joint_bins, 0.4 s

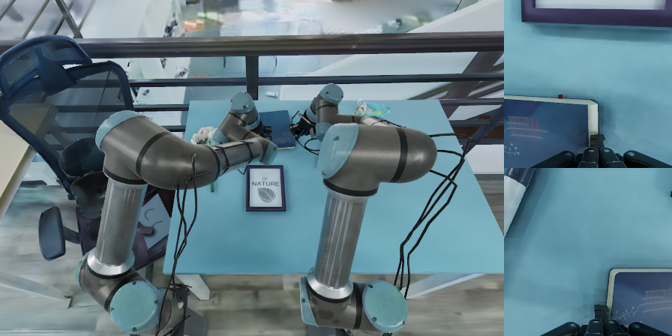R joints 84 -56 96 -138 -74 -13, 690 -174 24, 16 26 -95, -16 96 24, 0. L joints 55 -52 93 -149 -93 -41, 672 -15 24, 22 -22 -95, -7 97 -24, 0. Camera -99 20 1012, 54 0 -84, 0 -100 0

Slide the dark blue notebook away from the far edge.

126 122 139 124 128 126 1 123 123 137 124 129 124 0
